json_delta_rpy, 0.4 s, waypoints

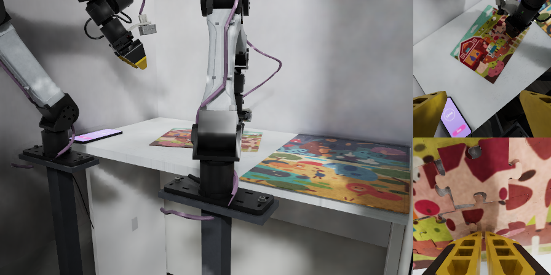R 328 -90 14, -1 4 -100, 7 -100 -4, 4. L 226 148 227, 45 -35 -82, -60 -80 1, 94. Camera -493 -505 260, 83 50 -25, 51 -86 0

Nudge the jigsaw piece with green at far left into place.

{"right": {"position": {"x": 0.2, "y": 3.5, "z": -5.5}, "rotation": {"roll": 0.0, "pitch": 0.1, "yaw": 0.0}, "grip": 0.21}, "left": {"position": {"x": 0.0, "y": 0.2, "z": 0.1}, "grip": 1.00}}
